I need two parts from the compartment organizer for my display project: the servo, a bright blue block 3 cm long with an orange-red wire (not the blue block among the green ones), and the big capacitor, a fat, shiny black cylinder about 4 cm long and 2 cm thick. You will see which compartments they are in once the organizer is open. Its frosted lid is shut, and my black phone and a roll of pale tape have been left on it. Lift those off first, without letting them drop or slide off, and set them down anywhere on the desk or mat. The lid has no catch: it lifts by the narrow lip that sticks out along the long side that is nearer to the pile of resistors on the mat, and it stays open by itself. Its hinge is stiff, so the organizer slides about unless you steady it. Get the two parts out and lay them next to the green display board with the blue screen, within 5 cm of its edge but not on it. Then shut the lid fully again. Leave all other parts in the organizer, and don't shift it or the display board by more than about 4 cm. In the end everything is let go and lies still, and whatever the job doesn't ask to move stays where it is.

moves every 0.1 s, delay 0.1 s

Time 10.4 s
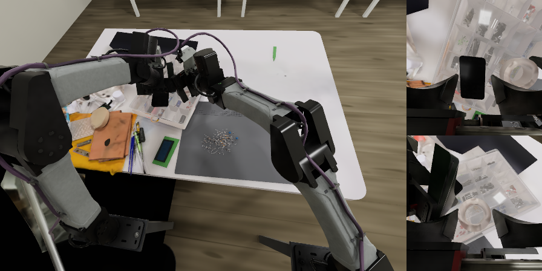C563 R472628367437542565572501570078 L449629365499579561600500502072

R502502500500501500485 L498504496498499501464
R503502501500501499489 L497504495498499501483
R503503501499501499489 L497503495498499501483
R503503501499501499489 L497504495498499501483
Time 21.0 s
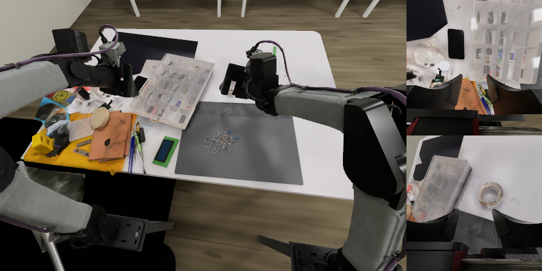C563 R516628362466548581589544511087 L425617354524573564594498467064

R473468484500497517500 L509471482515492498500
R472466485500497517500 L508469485517491498500
R472466484500497518500 L508471482517491498500
R471467481499497520500 L511477470517490497500
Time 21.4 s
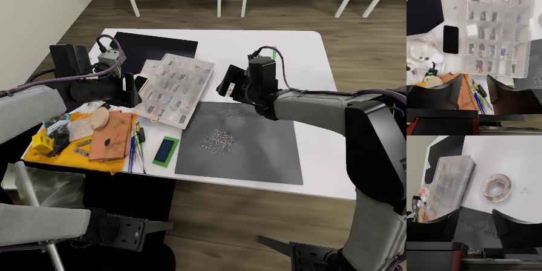C563 R512627358462547580583556506087 L430615344523567571595499470064

R474468484500497516500 L507475481515492498500
R473468484500497517500 L506473484516491497500
R473467483499497518500 L507474481516490497500
R472467480499497520500 L511478469516490497500
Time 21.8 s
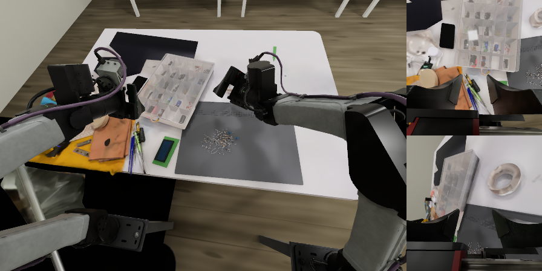C563 R509627355459545579575566501087 L434614334523560576596500472064

R475468484500497517500 L507477479515491497500
R472467481499497520500 L498477495513491497500
R469466478498498523500 L492481506509491497500
R465466473496499527500 L492485506507492498500
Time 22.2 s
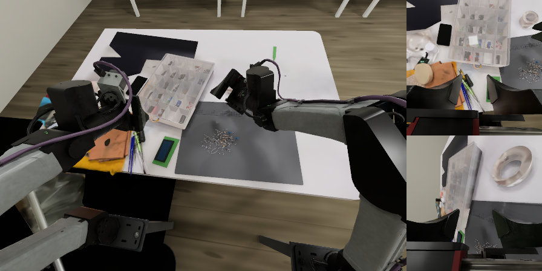C563 R505626351455543578564577495087 L438611328522554581596500473064

R463465471495499530500 L493486505507493498500
R463466474495500531500 L493486505507494498500
R466466477495500532500 L495487504506495499500
R468471483498499525500 L496489502505497499500
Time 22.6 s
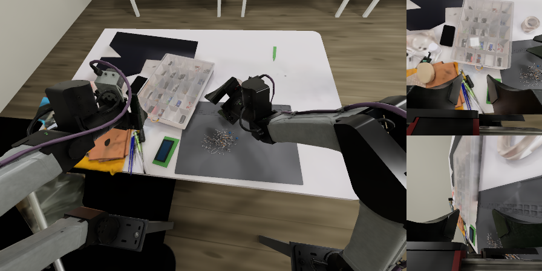C563 R498626343449538577543589485087 L437610328519552583597500477064

R470478487501498518500 L497493502503498499500
R473484490502497511500 L499498500
R478494492502497507500
R483504493500497503500 L499502499
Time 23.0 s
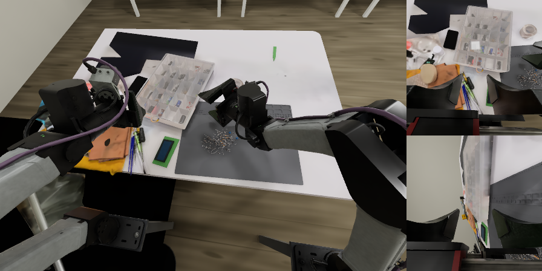C563 R492621341445529578531594486087 L437608329518549585598500479064

R486509495500497502500
R486510496
R485508496
R485506496
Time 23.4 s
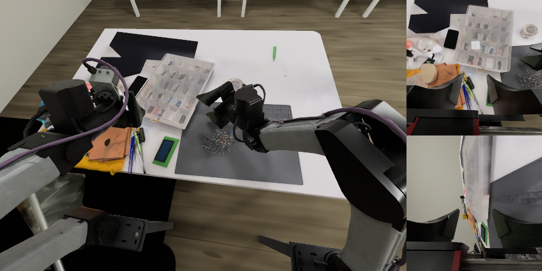C563 R491624341444530577530594485087 L436608329518549585598500479064

R485503497
R487499499
R489497499
R490495500
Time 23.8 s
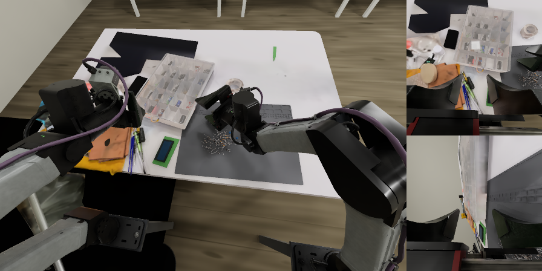C563 R490627340444530577530594485087 L436608329518549585598500480064

R489495500
R490495500
R490495500
R490495500
